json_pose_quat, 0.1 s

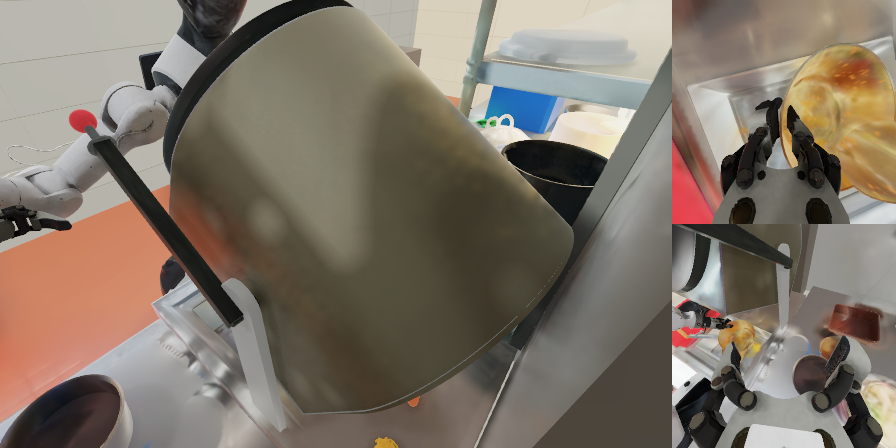R 353 -561 522, 85 44 -29, 46 -89 0, 121. L 453 -119 161, 58 -27 -76, -26 -95 15, 6. Camera 919 -544 846, -52 60 -60, 76 65 0
{"right": {"position": [0.353, -0.561, 0.522], "rotation": [0.141, -0.782, -0.190, -0.577], "gripper": 0.121}, "left": {"position": [0.453, -0.119, 0.161], "rotation": [0.113, 0.934, -0.099, 0.325], "gripper": 0.006}}

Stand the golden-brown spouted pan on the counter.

{"left": {"position": [0.454, -0.121, 0.165], "rotation": [0.115, 0.933, -0.098, 0.328], "gripper": 0.000}}
